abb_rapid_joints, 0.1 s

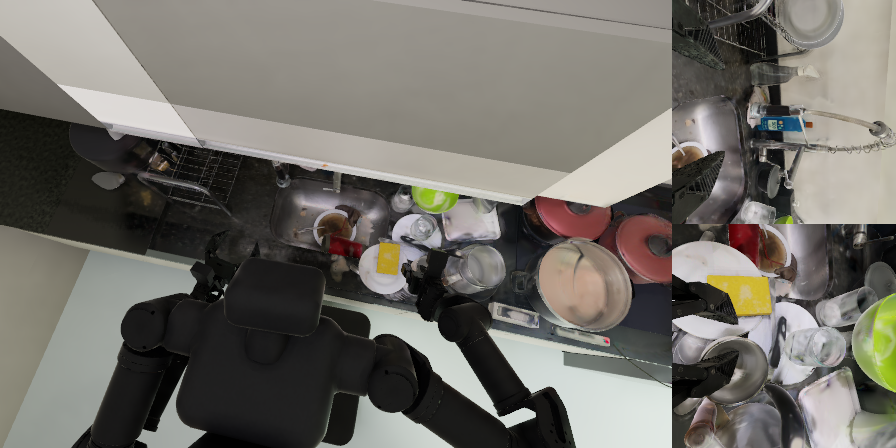R joints 63 -66 -32 -140 -92 29 -38, 298 -329 262, 53 5 -85, 0 -100 -7, 37. L joints 72 8 7 -149 7 -5 -6, 274 216 383, 96 -17 -23, -18 -98 0, 95. Camera 60 -113 1340, 29 6 -95, 20 -98 0
T_ROB_R: MoveAbsJ [63.0,-66.4,-31.6,-139.7,-91.9,29.1,-38.0], vmax, fine, tool0;
T_ROB_R: g_MoveTo 36.6;
T_ROB_L: MoveAbsJ [72.4,8.4,7.2,-148.7,7.4,-4.9,-6.0], vmax, fine, tool0;
T_ROB_L: g_MoveTo 94.6;

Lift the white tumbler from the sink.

T_ROB_R: MoveAbsJ [61.9,-67.7,-29.5,-138.6,-91.5,27.6,-37.9], vmax, fine, tool0;
T_ROB_R: g_MoveTo 35.6;
